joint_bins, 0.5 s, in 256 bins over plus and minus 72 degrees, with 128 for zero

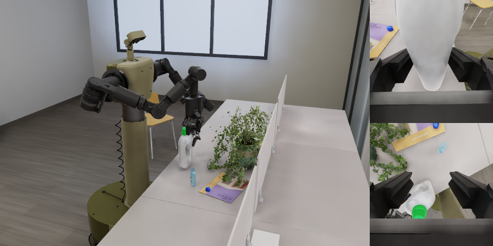R joints -26 107 63 -69 23 130 76, 413 -84 291, 0 1 -100, -56 -83 0, 58. L joints -111 -59 148 -100 105 -47 -126, 329 71 144, -1 -80 -60, -100 1 1, 53. Camera 941 -1679 958, -32 88 -34, 94 34 0

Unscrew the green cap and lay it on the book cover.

146 142 100 144 164 115 191 232 131 125 125 132 128 127 133 46
